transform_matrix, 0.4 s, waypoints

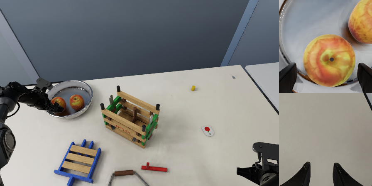R 145 -409 139, 39 -46 -79, -41 -86 30, 28. L 554 357 51, 38 -31 -87, -61 -80 2, 83. Camera 0 7 746, 65 -7 -76, -10 -99 0
right matrix: 0.824 -0.408 0.392 0.145 -0.207 -0.862 -0.463 -0.409 0.527 0.301 -0.795 0.139; gripper: 0.028
left matrix: 0.699 -0.605 0.381 0.554 -0.518 -0.796 -0.313 0.357 0.493 0.021 -0.870 0.051; gripper: 0.083

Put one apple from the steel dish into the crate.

right matrix: 0.824 -0.405 0.396 0.146 -0.204 -0.864 -0.460 -0.409 0.528 0.299 -0.795 0.139
left matrix: 0.688 -0.608 0.396 0.562 -0.524 -0.794 -0.307 0.352 0.501 0.004 -0.865 0.043; gripper: 0.084
